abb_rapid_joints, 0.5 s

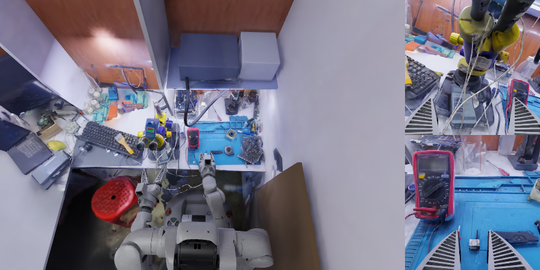R joints -73 7 -27 -132 -4 -60 -21, 489 -31 36, 78 7 -62, 8 -100 0, 46. L joints 125 -18 -8 -164 -17 24 -13, 342 258 177, 93 0 -37, 13 -94 32, 119. Camera 58 -6 1338, 40 0 -92, 4 -100 1
T_ROB_R: MoveAbsJ [-73.0,7.5,-27.3,-132.1,-4.2,-59.9,-20.5], vmax, fine, tool0;
T_ROB_R: g_MoveTo 46.1;
T_ROB_L: MoveAbsJ [124.6,-18.1,-8.3,-163.6,-16.7,24.4,-13.0], vmax, fine, tool0;
T_ROB_L: g_MoveTo 119.0;

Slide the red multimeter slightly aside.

T_ROB_R: MoveAbsJ [-70.7,7.2,-28.6,-133.2,-2.1,-62.3,-23.4], vmax, fine, tool0;
T_ROB_R: g_MoveTo 116.0;
